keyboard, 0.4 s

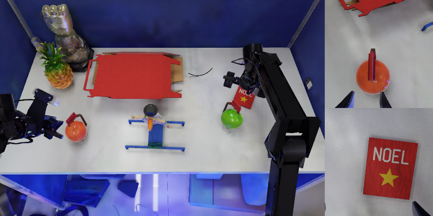R 310 766 550, 9 94 32, 94 2 -33, 84. L -327 671 362, 32 76 57, 88 -1 -48, 25. Camera 846, 0 85 52, 100 0 0

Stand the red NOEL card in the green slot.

R> d11 f8 e3 z2
